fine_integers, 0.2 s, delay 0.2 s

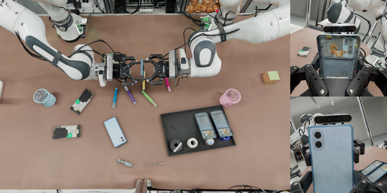R 451 5 281, 1 100 -1, 96 -1 -26, 77. L 460 -1 315, -2 -99 -13, -96 -1 27, 77. Camera 861 30 1063, -34 -1 -94, -1 100 -1
45064,502,28136,-13332,-10122,-10139,7731,45965,-82,31475,14210,-10994,9337,7735

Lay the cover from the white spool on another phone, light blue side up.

45210,372,28117,-13332,-10122,-10139,5078,45981,27,31481,14204,-10997,9330,8500
